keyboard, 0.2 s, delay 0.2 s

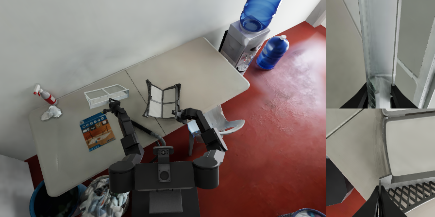R 103 1309 581, -46 88 12, 19 -3 98, 3. L -428 1234 712, -64 8 76, 27 -91 32, 26. Camera 1361, -1 89 46, 100 1 0

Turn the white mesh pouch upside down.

R> f3 s2 q5 x3 L> a10 f20 w6 k2 e5 l11 x26
